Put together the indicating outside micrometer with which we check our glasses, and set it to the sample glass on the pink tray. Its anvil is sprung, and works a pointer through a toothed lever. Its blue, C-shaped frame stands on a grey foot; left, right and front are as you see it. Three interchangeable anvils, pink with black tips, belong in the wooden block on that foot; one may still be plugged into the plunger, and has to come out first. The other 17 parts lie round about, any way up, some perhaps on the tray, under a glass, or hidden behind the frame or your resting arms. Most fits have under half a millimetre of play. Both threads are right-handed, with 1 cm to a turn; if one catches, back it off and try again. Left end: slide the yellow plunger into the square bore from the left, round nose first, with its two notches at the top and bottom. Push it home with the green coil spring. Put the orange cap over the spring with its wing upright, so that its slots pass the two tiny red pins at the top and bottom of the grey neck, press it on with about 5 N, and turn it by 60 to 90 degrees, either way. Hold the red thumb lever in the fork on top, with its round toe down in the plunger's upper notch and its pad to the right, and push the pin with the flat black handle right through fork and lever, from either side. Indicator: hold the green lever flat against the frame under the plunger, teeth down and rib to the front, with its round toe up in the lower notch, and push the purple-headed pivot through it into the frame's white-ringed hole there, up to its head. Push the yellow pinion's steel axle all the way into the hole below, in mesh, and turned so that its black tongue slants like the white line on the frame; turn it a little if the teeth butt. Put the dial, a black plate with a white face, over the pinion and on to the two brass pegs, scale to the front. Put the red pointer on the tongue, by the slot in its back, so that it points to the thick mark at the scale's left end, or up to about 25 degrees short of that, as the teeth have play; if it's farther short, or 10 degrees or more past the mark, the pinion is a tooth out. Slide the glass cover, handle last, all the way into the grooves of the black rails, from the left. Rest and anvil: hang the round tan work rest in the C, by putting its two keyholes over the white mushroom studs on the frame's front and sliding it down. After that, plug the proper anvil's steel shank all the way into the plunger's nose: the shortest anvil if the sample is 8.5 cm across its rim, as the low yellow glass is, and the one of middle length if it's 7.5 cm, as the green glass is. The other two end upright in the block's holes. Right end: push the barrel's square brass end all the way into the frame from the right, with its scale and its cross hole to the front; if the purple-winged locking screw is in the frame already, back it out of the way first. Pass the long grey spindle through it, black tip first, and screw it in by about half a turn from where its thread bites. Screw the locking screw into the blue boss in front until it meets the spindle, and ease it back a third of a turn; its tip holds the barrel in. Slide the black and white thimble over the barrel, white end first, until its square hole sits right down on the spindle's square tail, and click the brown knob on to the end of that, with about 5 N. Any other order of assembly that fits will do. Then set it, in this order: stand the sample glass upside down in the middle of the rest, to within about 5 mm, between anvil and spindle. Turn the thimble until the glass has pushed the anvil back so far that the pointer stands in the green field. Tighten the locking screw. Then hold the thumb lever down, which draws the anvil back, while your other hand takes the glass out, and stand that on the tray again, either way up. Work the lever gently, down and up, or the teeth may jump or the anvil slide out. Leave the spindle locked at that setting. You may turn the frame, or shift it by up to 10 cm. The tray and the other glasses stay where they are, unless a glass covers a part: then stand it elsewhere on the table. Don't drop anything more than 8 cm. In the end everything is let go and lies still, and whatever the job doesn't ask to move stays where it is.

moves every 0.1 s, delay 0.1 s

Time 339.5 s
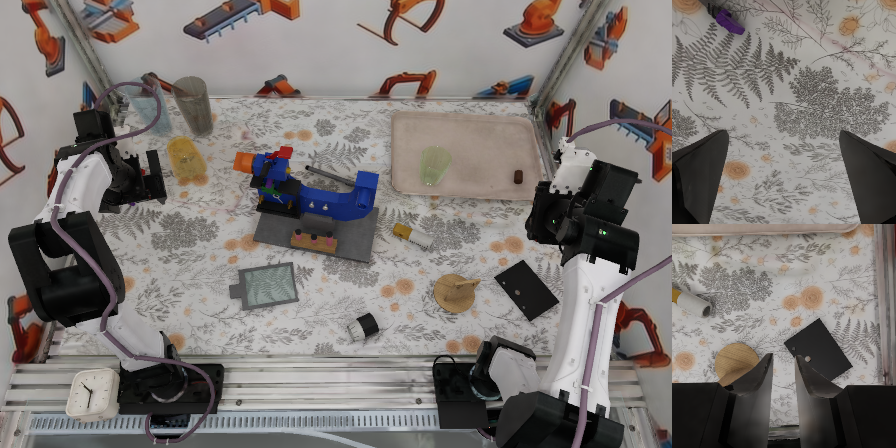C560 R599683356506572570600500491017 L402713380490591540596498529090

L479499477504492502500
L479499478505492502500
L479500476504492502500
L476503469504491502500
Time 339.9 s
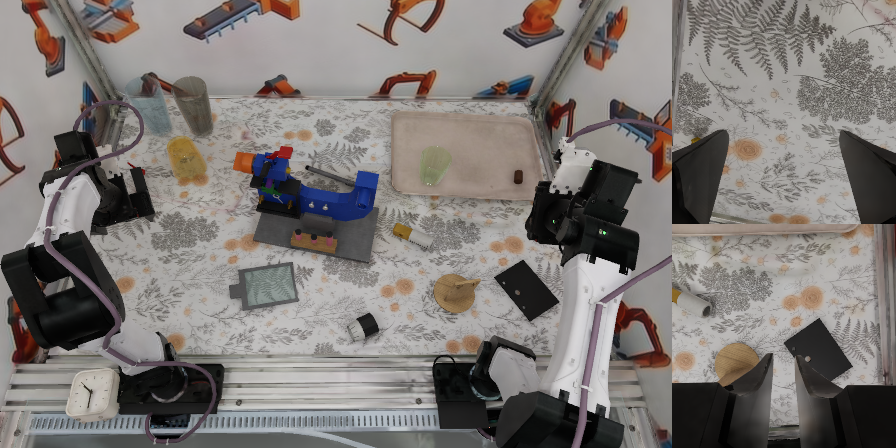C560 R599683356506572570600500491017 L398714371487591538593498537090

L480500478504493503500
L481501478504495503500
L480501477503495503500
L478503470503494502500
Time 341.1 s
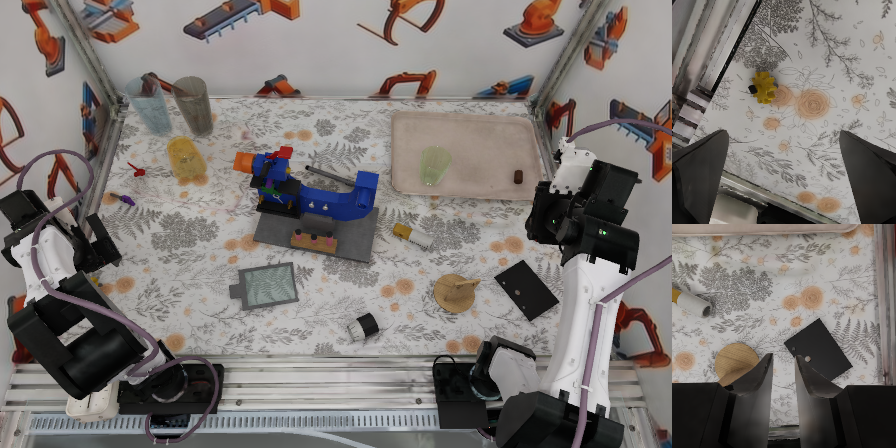C560 R599683356506572570600500491017 L384718344478592532582500558090

L495500496503501501500
L494500496503501501500
L494500496503500501500
L495500497503501501500
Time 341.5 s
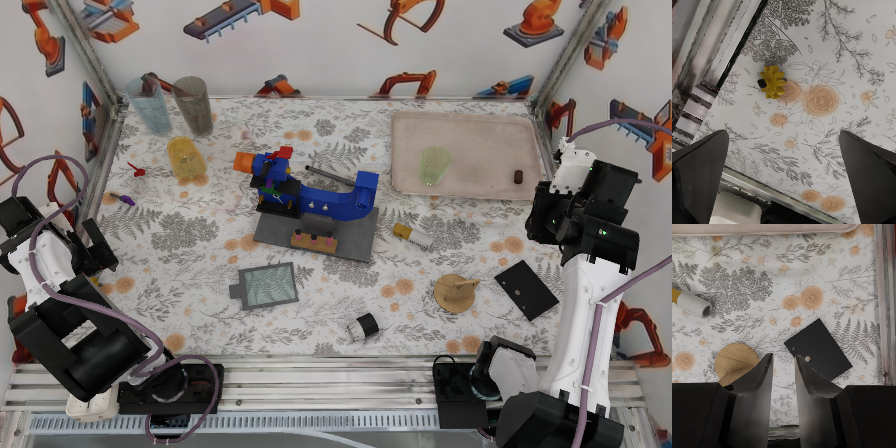C560 R599683356506572570600500491017 L383719342477592532581500559090

L496499500503501501500
L497499502503502502500
L497499503503502502500
L497499503503502501500
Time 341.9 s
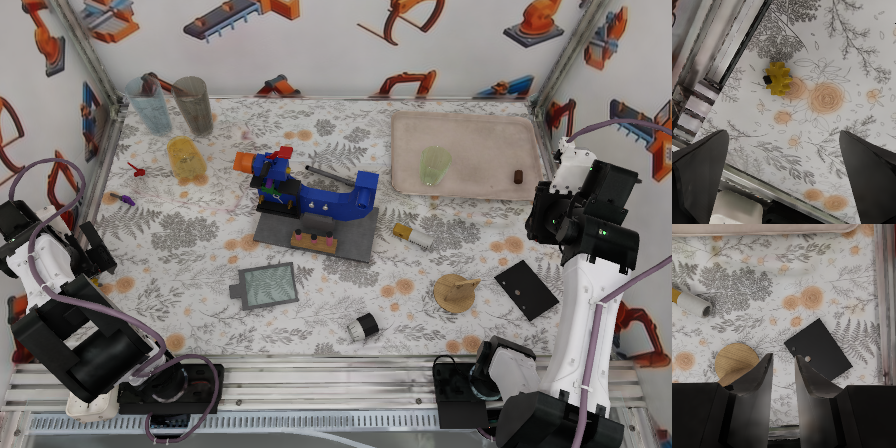C560 R599683356506572570600500491017 L383719341477592532580500560090

L496498504503502502500
L496498504503502502500
L496498504503501502500
L497499503
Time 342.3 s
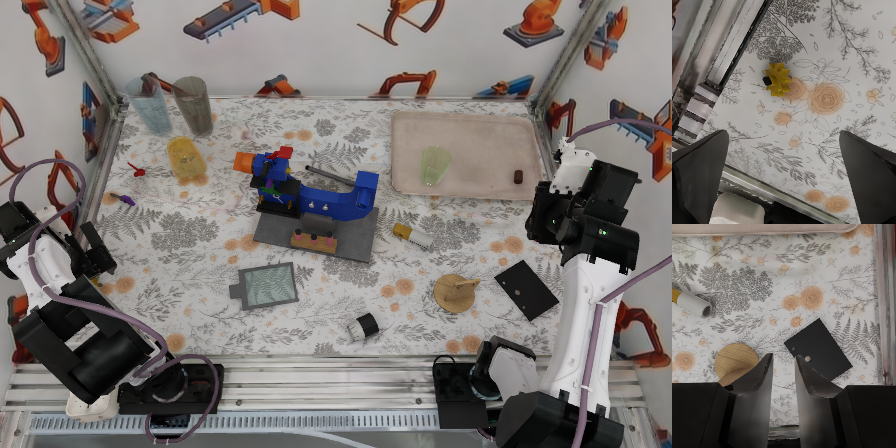C560 R599683356506572570600500491017 L383719341477591534581499558090

L498499502
hold
hold
hold
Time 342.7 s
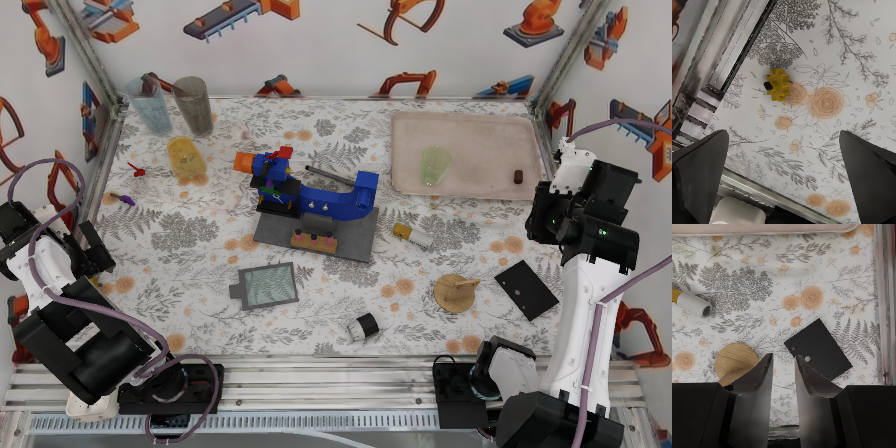C560 R599683356506572570600500491017 L382718342476591535581499558090

hold
R490499499504503502517 L502502495495506500500
R480497499508505503517 L503503491490511500500
R468500495511504504511 L504503490487514500500
R464503493512503504500 L505503490486515499500
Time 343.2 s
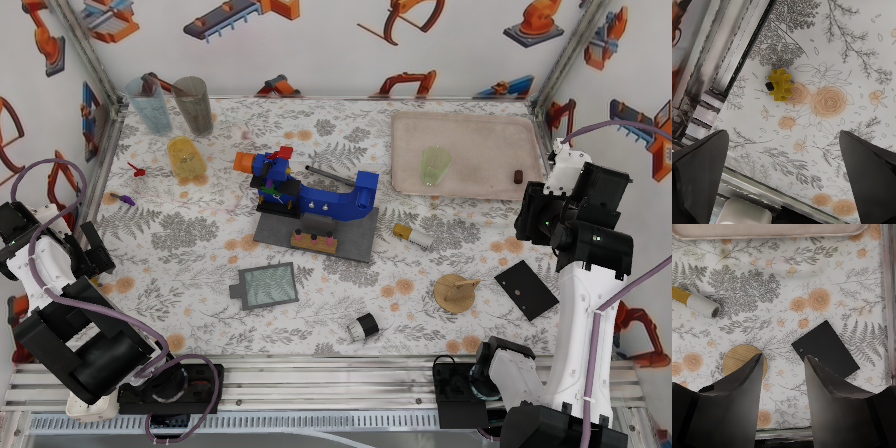C560 R592682355504568573600502492033 L382719341477591534585502553090

R464505492512503504500 L504503491485515499500
R477504497509504503500 L504501494487512499500
R479503498509504503500 L504501493487511499500
R477502499510504503500 L503500493486511499500
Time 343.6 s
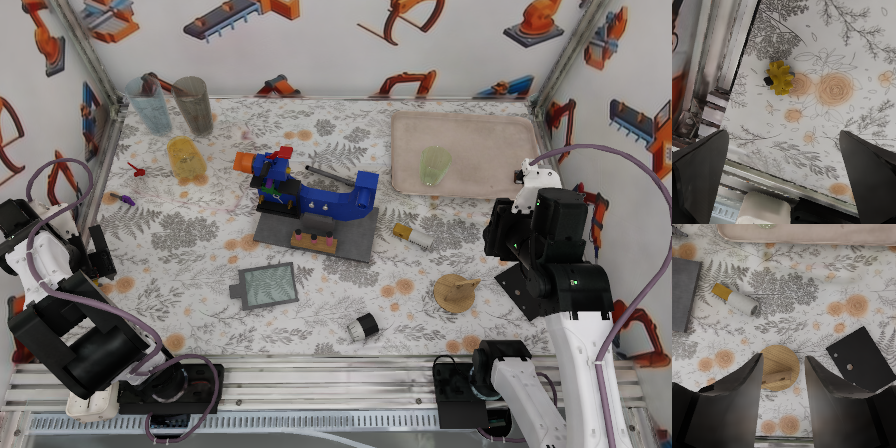C560 R580683351498561579600505498033 L383719340480593530590506542090

R466506496511501503500 L503500492485513499500
R475504498510503503500 L503500492486511499500
R479501500511506504500 L504500491486512499500
R479498502512507505500 L504500491485513499500
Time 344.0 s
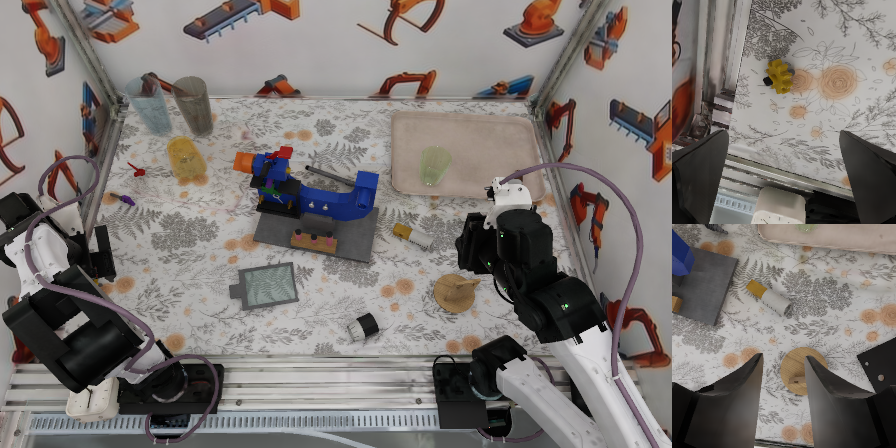C560 R567685348490555583599507508033 L383719340482595526594509532090

R469501499513504506500 L504500492484514499500
R481499501511506505500 L504500492486511498500
R483497503512508506500 L503500491486511498500
R480495504513508507500 L504499490485512498500
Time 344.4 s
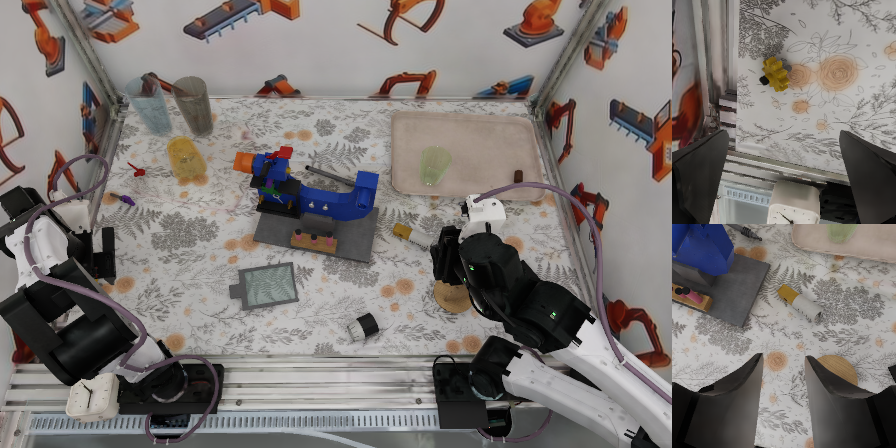C560 R556686345483547586599509514033 L383719341485596521597511520090

R468498500513504507500 L504499491484515498500
R478500502510505506500 L504499491486512498500
R479500503510506506500 L504499491486512498500
R475499501511504507500 L504499490485512498500
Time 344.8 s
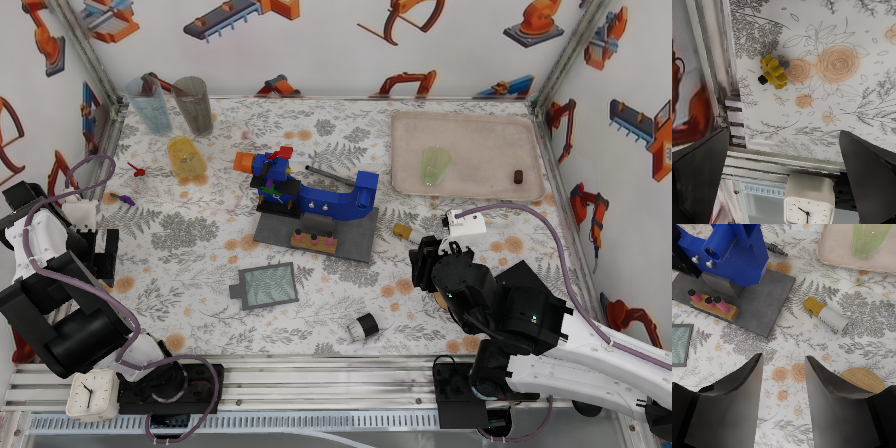C560 R546686344478538590597512519033 L384719340487598516599512508090

R464500496512500507500 L504498491484514498500
R471501498510501505500 L504499491486512498500
R471497499510502507500 L504498490485512498500
R469493499511502509500 L504498490484514497500
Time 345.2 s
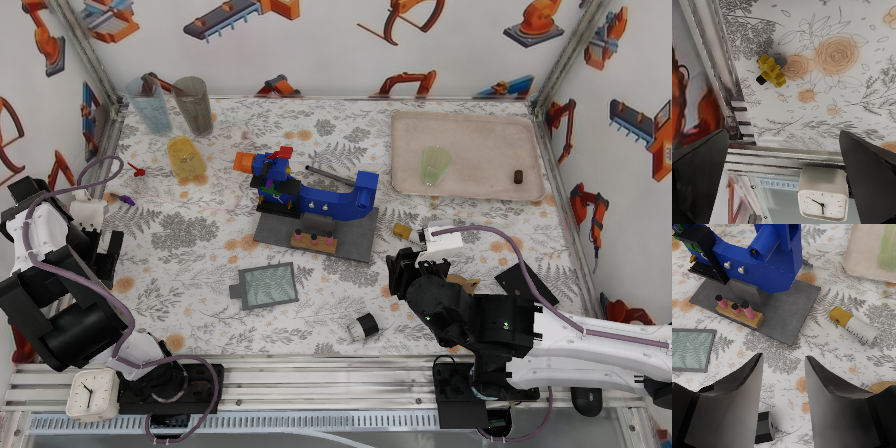C560 R535686341472530591596514525033 L384719341488599512599513496090

R462494496512500509500 L504498491483515497500
R475496499510502506500 L504498490485512497500
R476499497510501504500 L505498489485512497500
R474503495510500503500 L504497489485513497500
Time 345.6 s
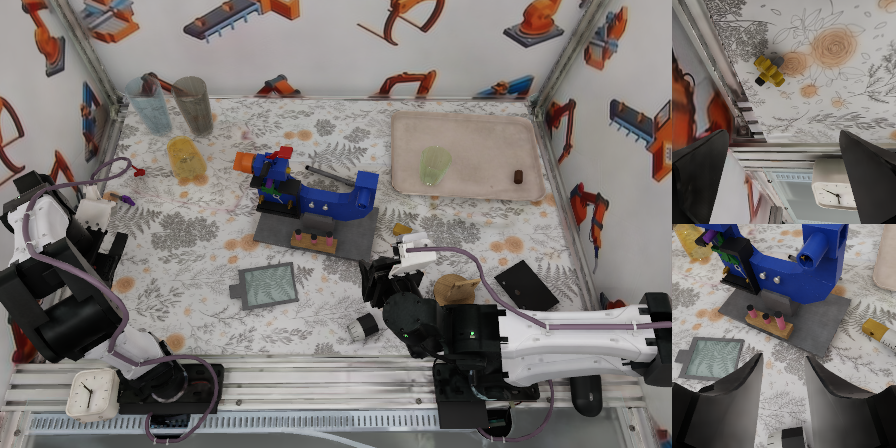C560 R523687339468521592594517529033 L384719341490599507598511484090

R467508491510497501500 L504497491484515497500
R474508493509498500500 L504498490485513497500
R487505497506500500500 L504498490483515496500
R498498500504502502500 L504497491481519496500
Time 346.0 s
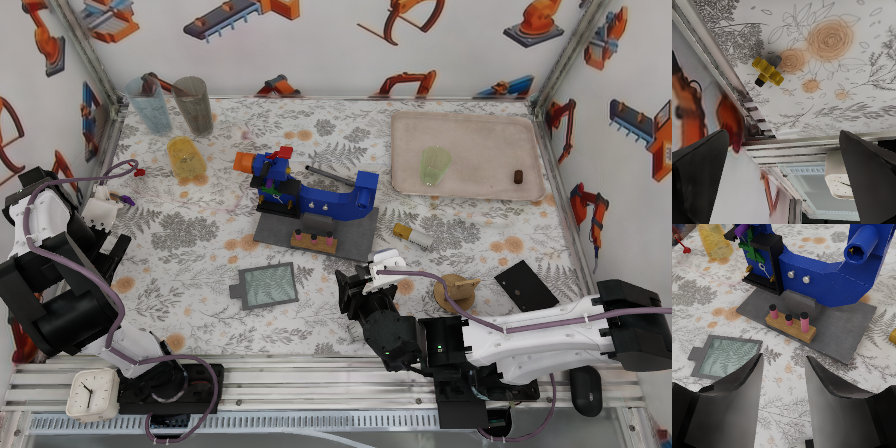C560 R512690336463514592593514535033 L384718341491600502596509472090

R502499502503502501500 L503497493479522496500
R504504501502502498500 L502498493478524495500
R505506501501502497500 L500500492478525495500
R505508501501502496500 L499500492478525495500
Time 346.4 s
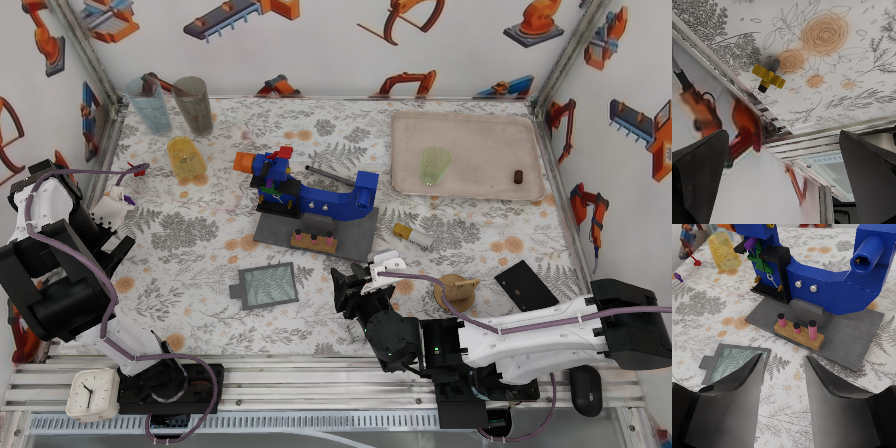C560 R511688336463511592592517535033 L383719344492599494588504454090

R505508501501502496500 L498503493478526495500
R505508501501502496500 L496505496478526495500
R505507501501501496500 L497504493480520496500
R504505500501501497500 L498505493482516496500
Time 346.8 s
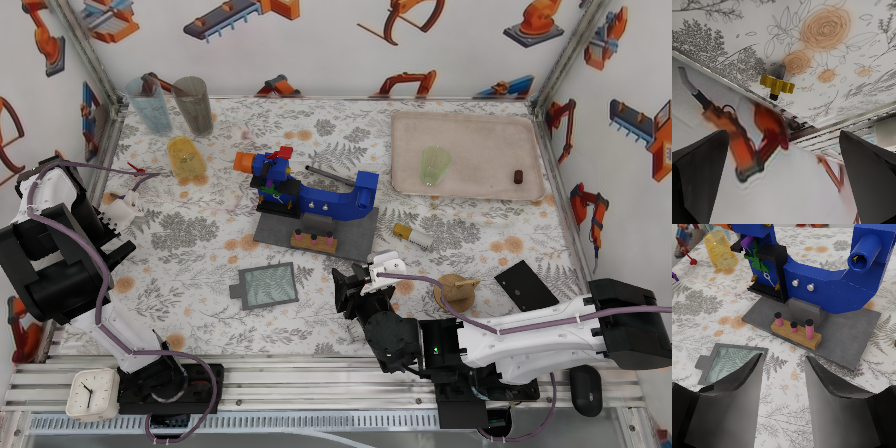C560 R512689336464511593593515535033 L382721346492599485576496435090

R502502500 L500504492483513496500
L500505493484511496500
L501505492484510496500
L501505491485509496500
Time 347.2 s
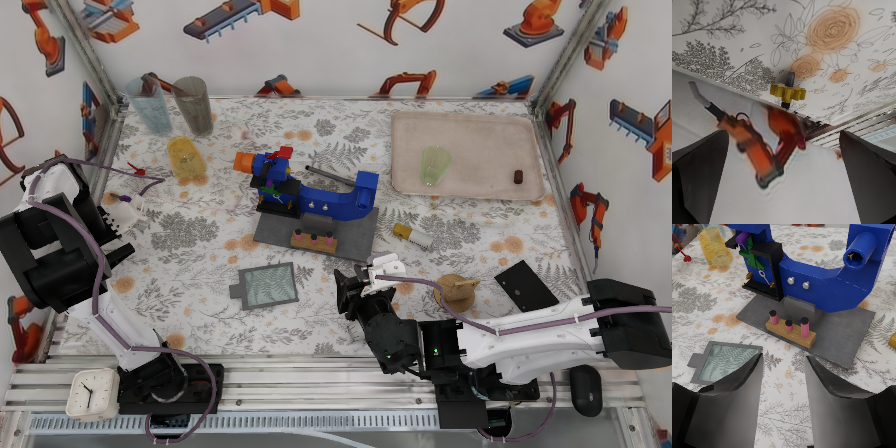C560 R512690336465511593593513534033 L380723348492598480569491428090

L501504492485509497500
L502504492485509497500
L502503491486508497500
L503501490487506497500
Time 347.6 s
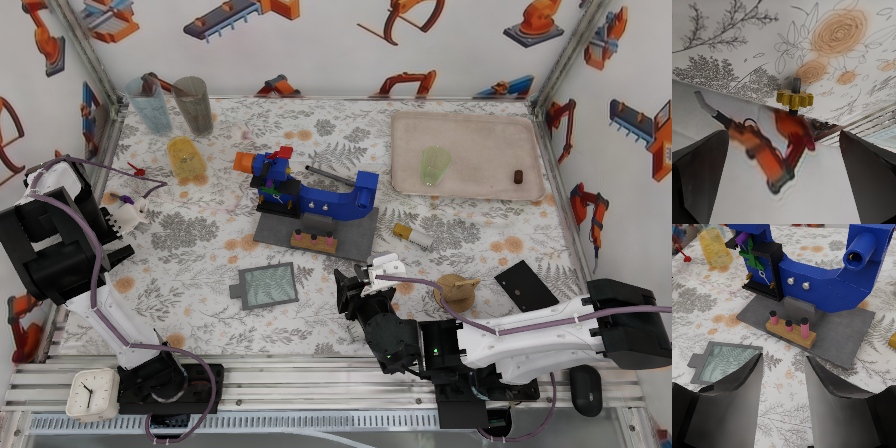C560 R512690336465511593593513534033 L379726349492597477564487424090

L503499488487505498500
L503498488488504498500
L504498488488503498500
L504498488488503498500
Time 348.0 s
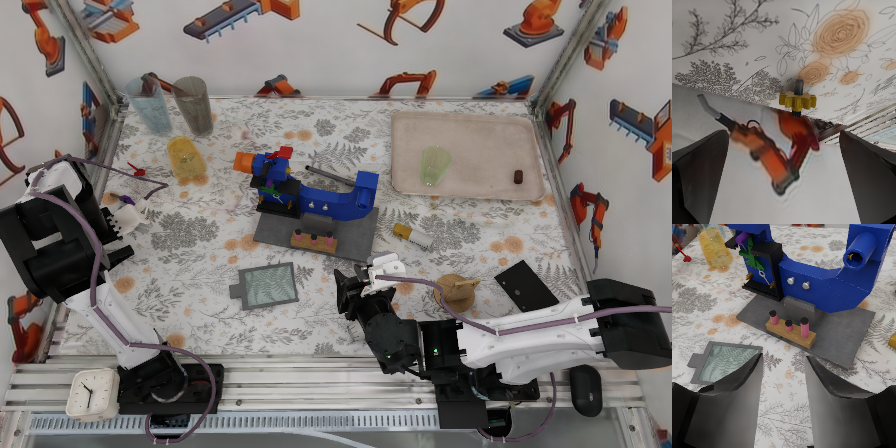C560 R512690336465511593593513534033 L379726349492597476562486423090

L505498487489502498500
L506497487491502498500
L505497488493501498500
L504498492495500498500
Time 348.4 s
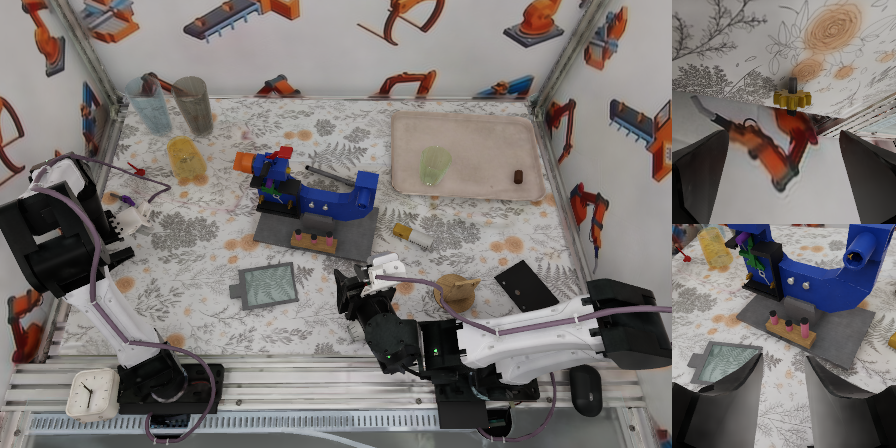C560 R512690336465511593593513534033 L379726348492595470561481423090

L502499495497500499500
L501500498
hold
hold
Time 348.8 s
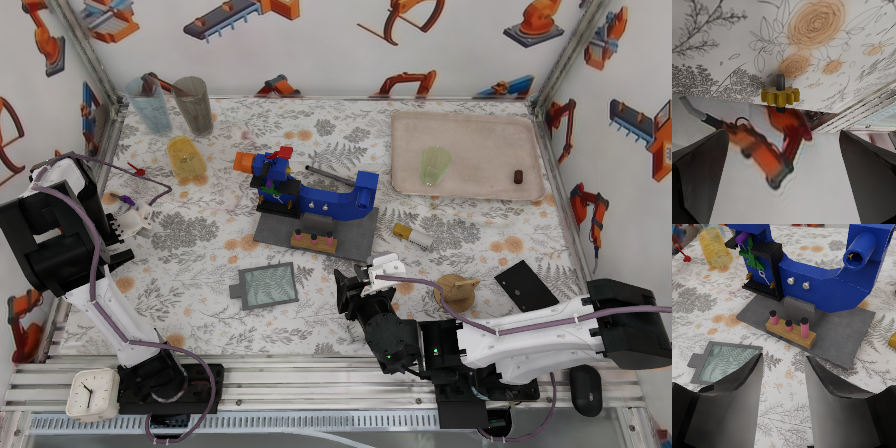C560 R512690336465511593593513534033 L380725346493594466560477423090

hold
L498505504503501501460
L495509507506502502460
L494515505507502503475
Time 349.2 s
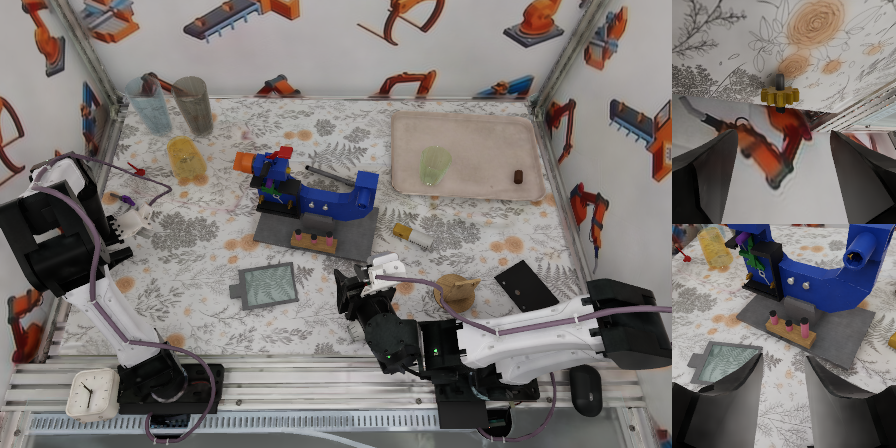C560 R512690336465511593593513534033 L380725346493594466560477423063

L494521502508502503500
L496519498506501502500
L496514499505500502500
L495508501505499502500
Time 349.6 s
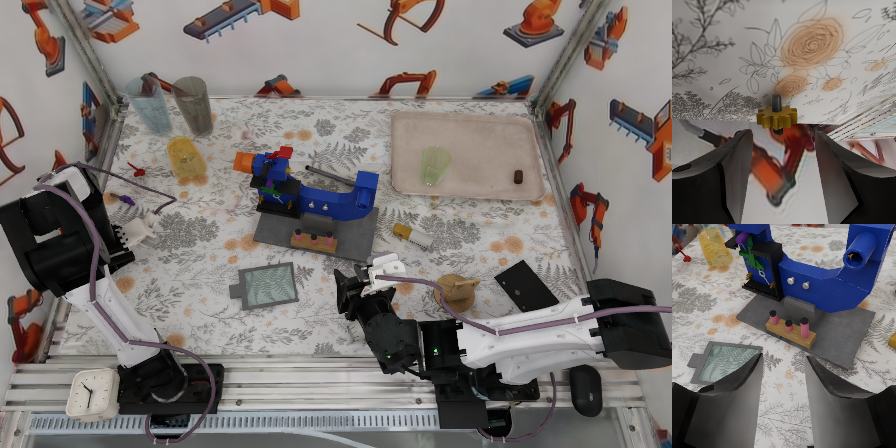C560 R512690336465511593593513534033 L381731344492594466557477422050

L495509500504499502500
L495510499503498501500
L495512499
L494514498501498500500
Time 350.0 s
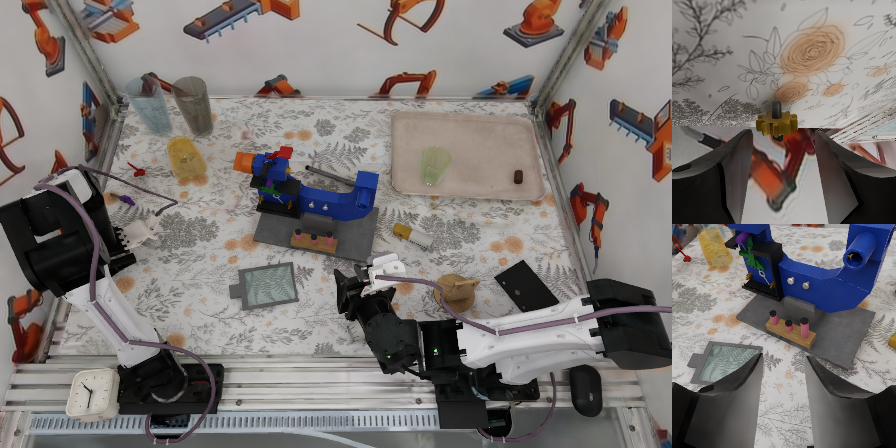C560 R512690336465511593593513534033 L381732344492594467557477421050

L495515498
L496513498
L496510499
L496508500503498501500
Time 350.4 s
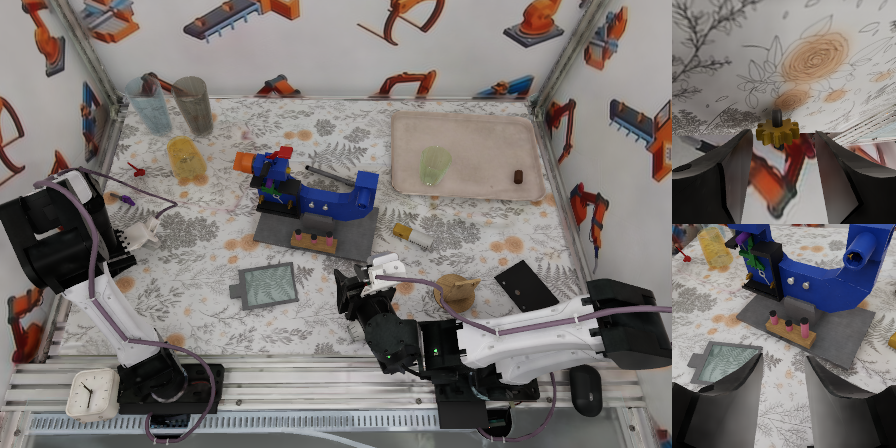C560 R512690336465511593593513534033 L380734344493594465557475422050

L496508499502499501500
L496507499
L496507499
L496506500
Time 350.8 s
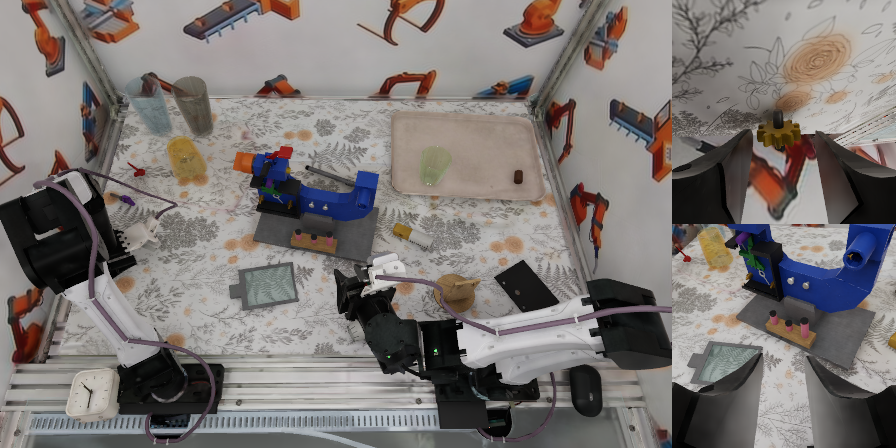C560 R512690336465511593593513534033 L380734343493594466558476422050

L497504500
L498503501
hold
hold
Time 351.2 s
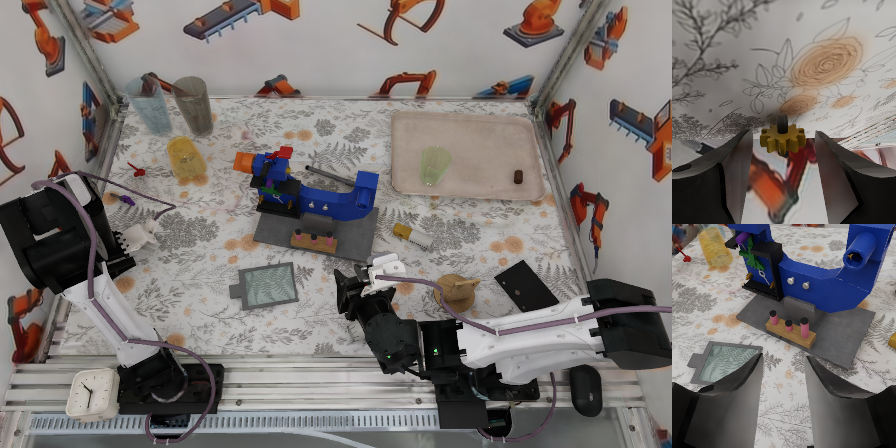C560 R512690336465511593593513534033 L379735344493594467558477422050

hold
L501499499500499500460
L501499499500499500460
L501500499500500500466
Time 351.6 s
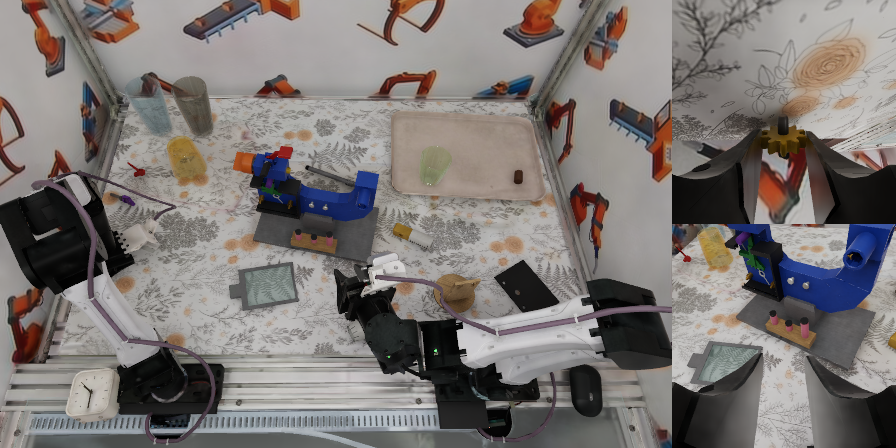C560 R512690336465511593593513534033 L379736344493594467558477422033

L501499499500499500468
L501499499500499500468
L501499499500499500468
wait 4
R493496513500499500506 L503493496498500499490
R486492525500498500506 L505486492496500498490
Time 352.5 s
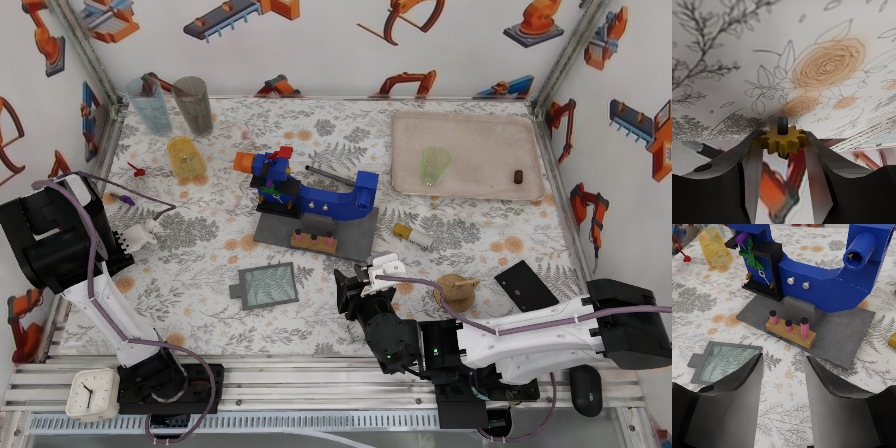C560 R512690337464511593593513534035 L379736344492594467558477422033

R486491523 L505486492496500498490
R487486515500497503500 L516477494498493495490
R488482506501497505500 L526469497502487494490
R491483505501498505500 L523470500503488495490
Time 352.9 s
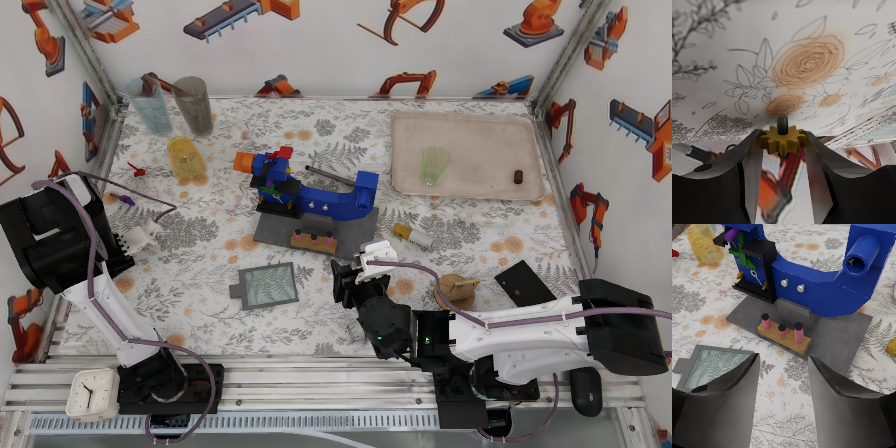C560 R511692342465513593594510533039 L381734341496593463560473424033

R493484505501499504500 L531469506506486495490
R493484504501499504500 L539470510507484493490
R493485503501499504500 L540473511507485493490
R493485503501500504500 L544473511507483492490
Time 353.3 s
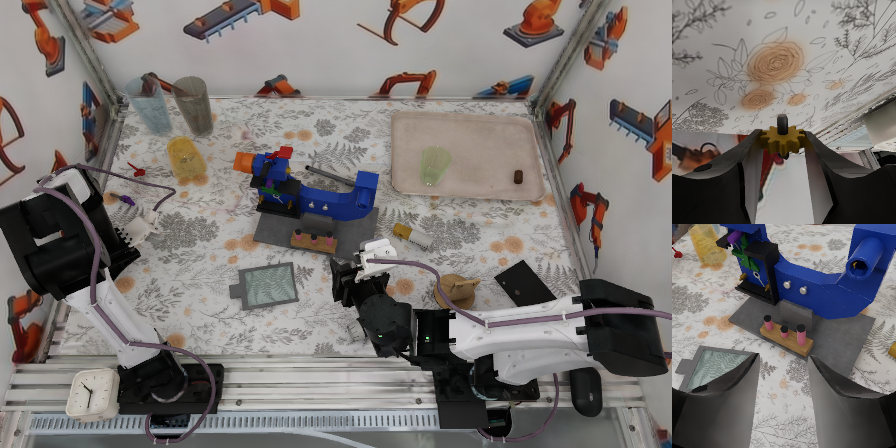C560 R511692343465513593593511534039 L388729341504594466568473432033

R493485503501500504500 L547473509507481491490
R494487503501500503500 L546475509507483491490
R497492502 L548475509507482491490
R499498501 L551475509507481490490
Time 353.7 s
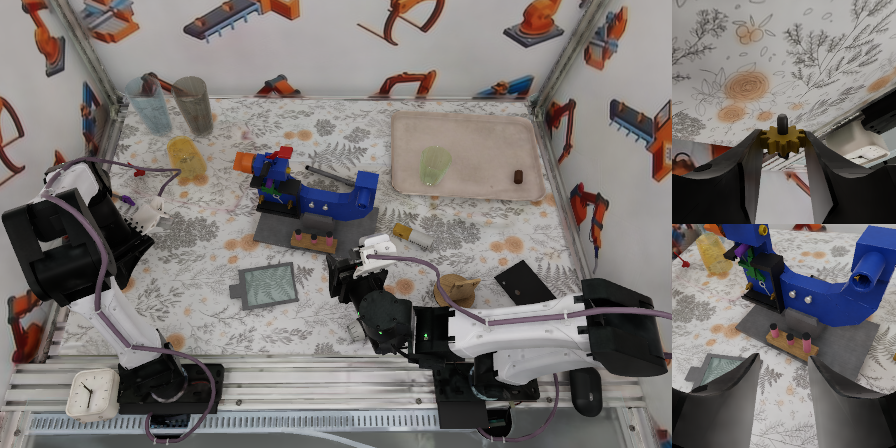C560 R509689343464511593593513534039 L399725344514595473577473442033

L548477507506482490490
L551477505506482489490
L554478504506481488490
L550480503505482489490
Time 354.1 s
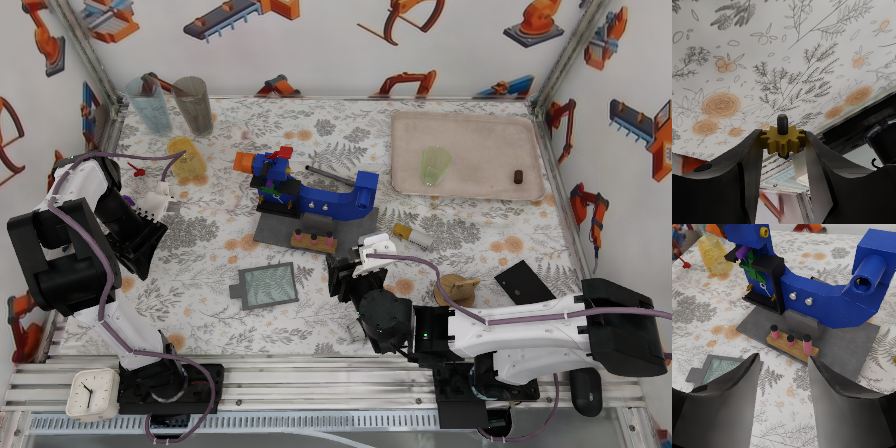C560 R509688344464511593593513534039 L411721347523596483584472453033

L551479505505481489490
L552479507506480488490
L549480508506482489490
L549480511508481489490
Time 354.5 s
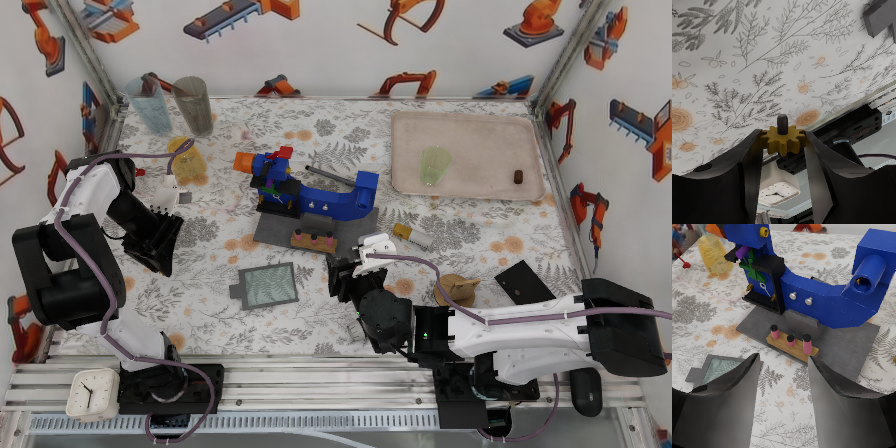C560 R509688344464511593593513534039 L423716346532594489588466467033

L550480515510480489490
L546481515510482489490
L548480518511481489490
L549479520511480488490
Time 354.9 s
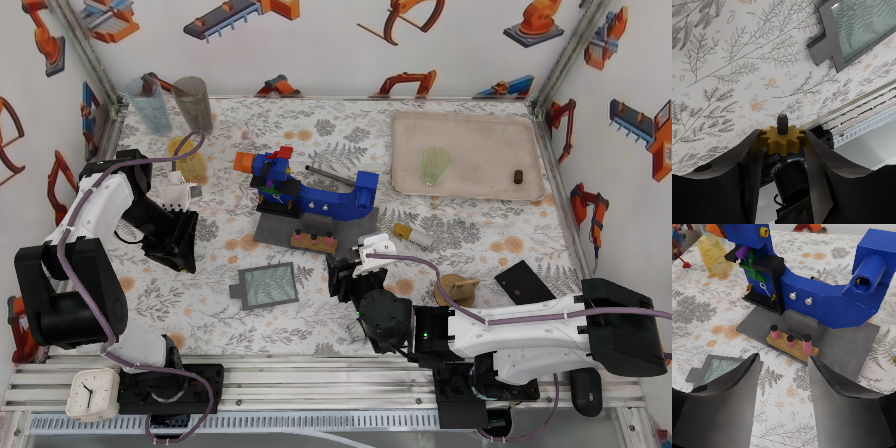C560 R509688344464511593593513534039 L436713347538592498590462480033

L546480519511481489490
L548478520512480488490
L549477522512479488490
L545478521512481488490
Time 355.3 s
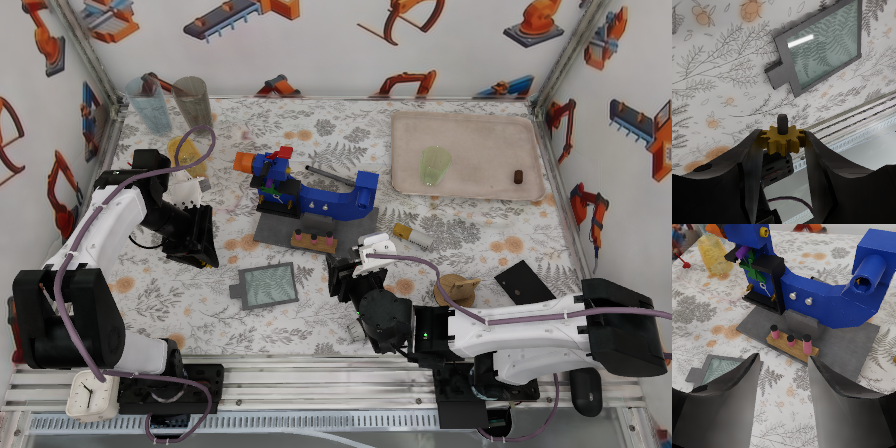C560 R509688344464511593593513534039 L447710348542590510591458495033

L546476523513480487490
L548474524513479487490
L545474523513481488490
L544472525515480488490
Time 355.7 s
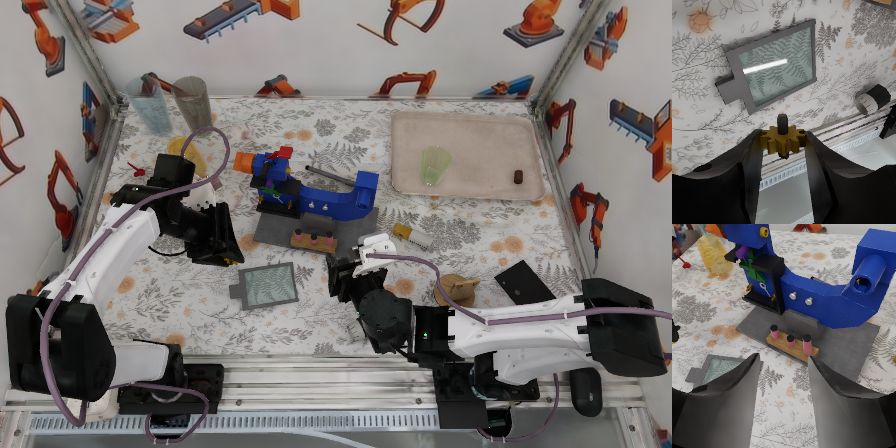C560 R509688344464511593593513534039 L460707349546586521587452508033

L544472526515478488490
L541472525515480489490
L543469526516479487490
L545467527517477486490
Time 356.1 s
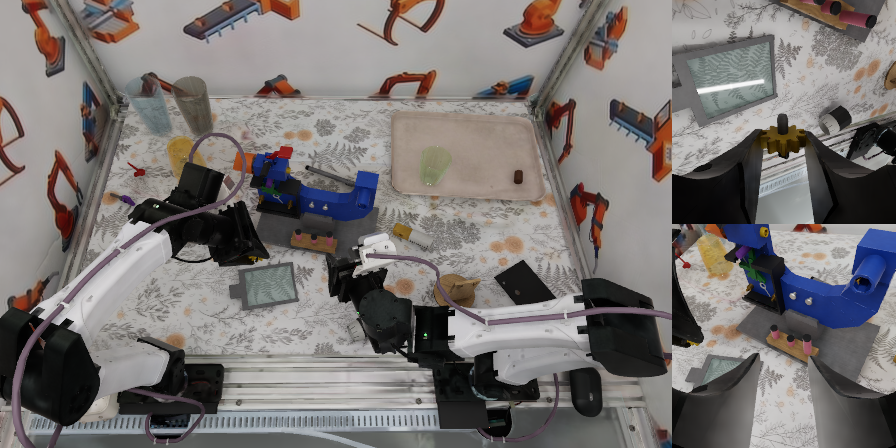C560 R509688344464511593593513534039 L471704350545583533583447519033

L541467525516480487490
L544464523516481486490
L545464521516482485490
L549464517516484485490
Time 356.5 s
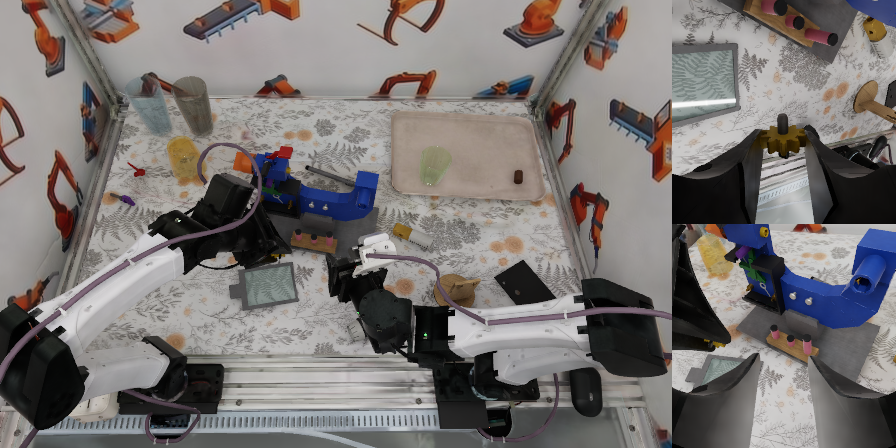C560 R509688344464511593593513534039 L483702350543579544577443527033

L540466517514487486490
L536469518513487487490
L533470518512489487490
L535469516512491487490
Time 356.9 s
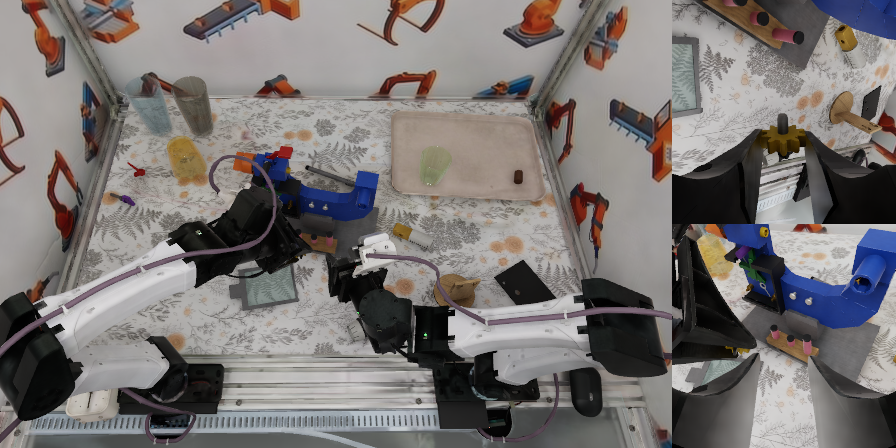C560 R509688344464511593593513534039 L493701349541574553572438531033

L533467516511492487490
L531466516511493487490
L530464516511494487490
L529461516511495487490
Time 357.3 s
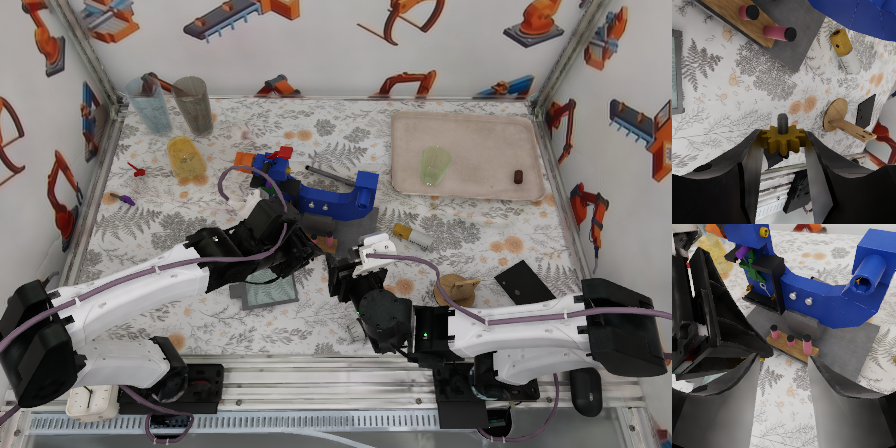C560 R509688344464511593593513534039 L497702349538573556570437534033

L530460516511496487490
L529461515511496487490
L529462513511496487490
L526464513510497487490
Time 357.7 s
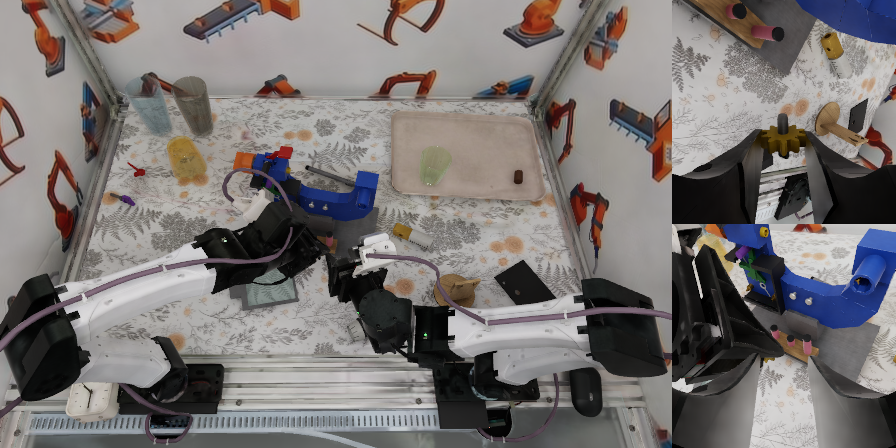C560 R509688344464511593593513534039 L499701349538572559568436535033

L524463514510497487490
L522463514509498487490
L522464513509499488490
L522464512509500488490
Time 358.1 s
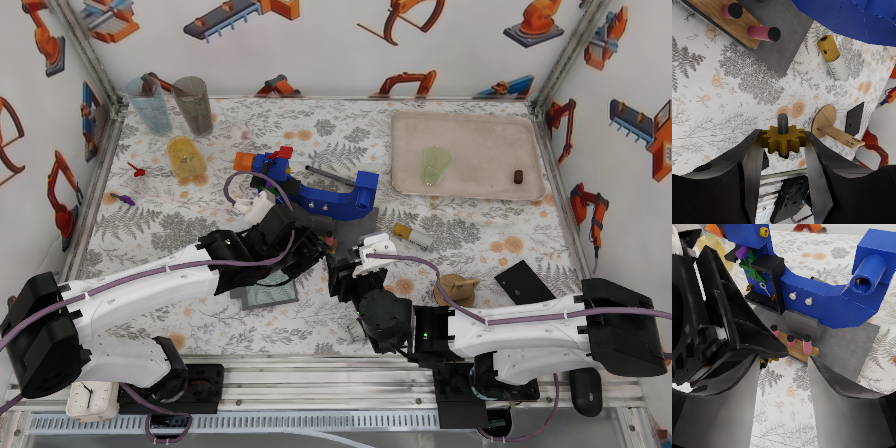C560 R509688344464511593593513534039 L500700350537571560567435536033

L521465512509500488490
L518469511508500489490
L513478508506499492490
L508486505504499495490
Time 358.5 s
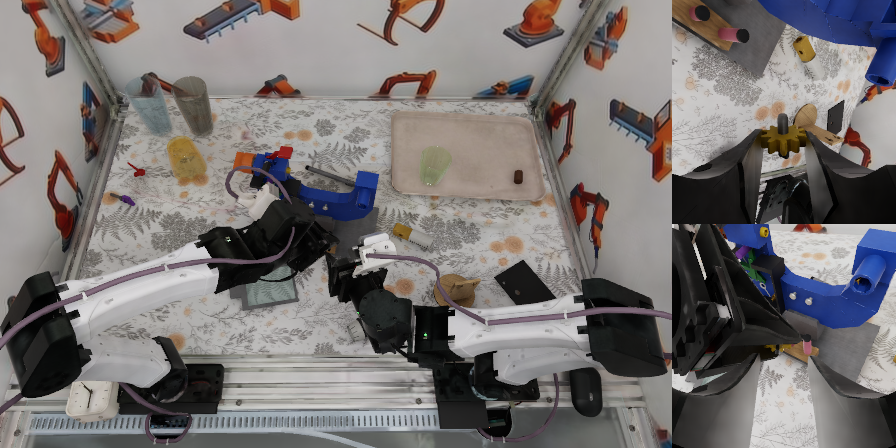C560 R509688344464511593593513534039 L504694352542564564562428532033

L505492503502500497490
L501496502
hold
hold
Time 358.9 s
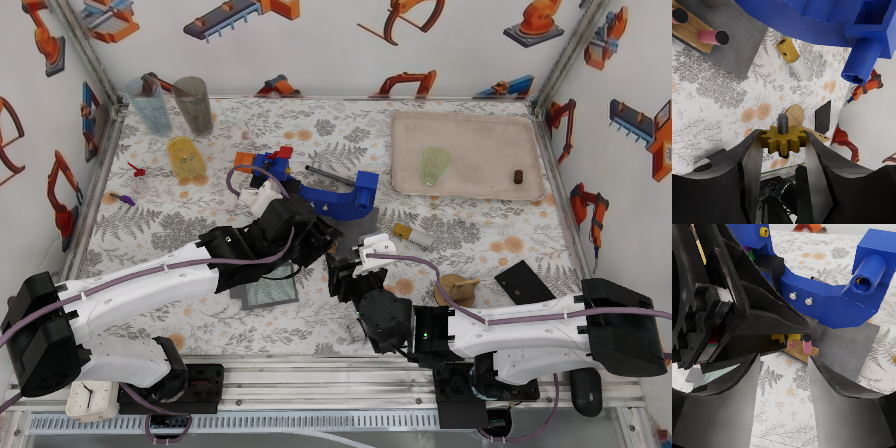C560 R509688344464511593593513534039 L506692353544562565560426530033

hold
R496499503501498503473
R493499506501496506473
R494503508501496504483
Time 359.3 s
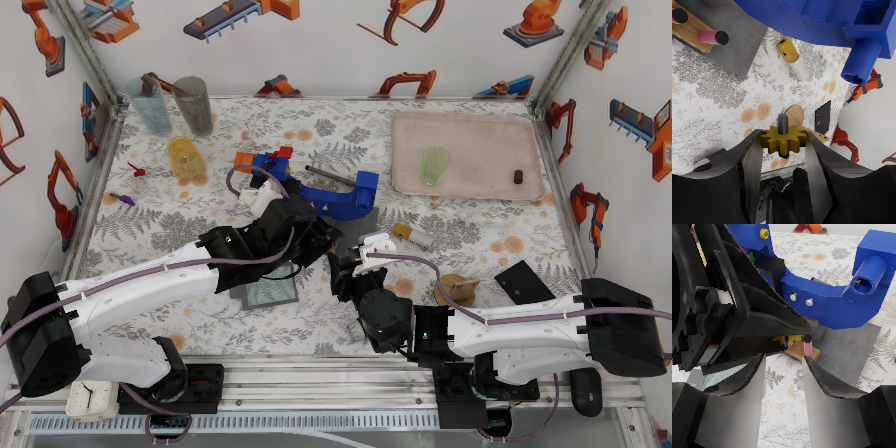C560 R509688344464510593593515534021 L506692353544562566560426530033

R497508506500497500500
R500511502500498497500
R500513502500498496500
R500513503500499496500
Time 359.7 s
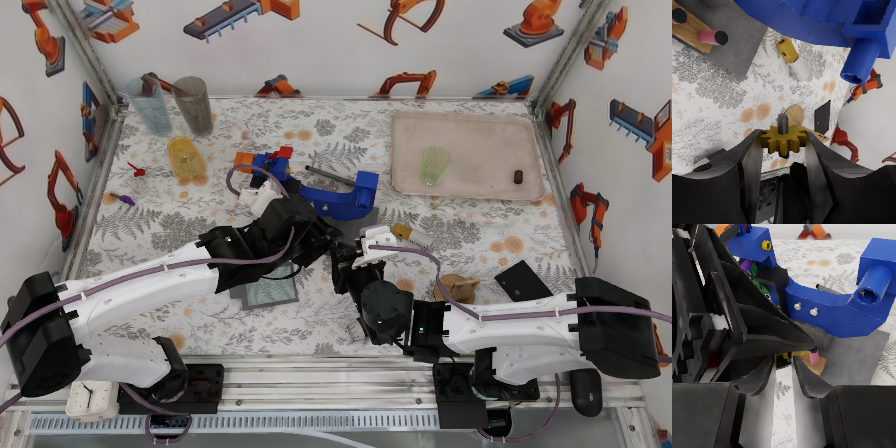C560 R507687347463509593592519535012 L506691353544562565559426530033

R500514505500500495500
R500514505500500495500
R500512504500500495500
R500508502500499496500
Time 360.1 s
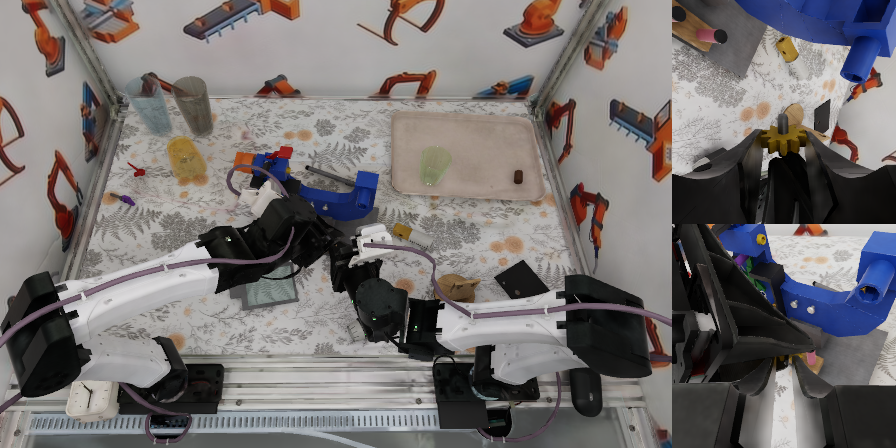C560 R507690349465510593593516533012 L506691352544562565559426530033

R500505500
R500503499
R500503499
R500503499
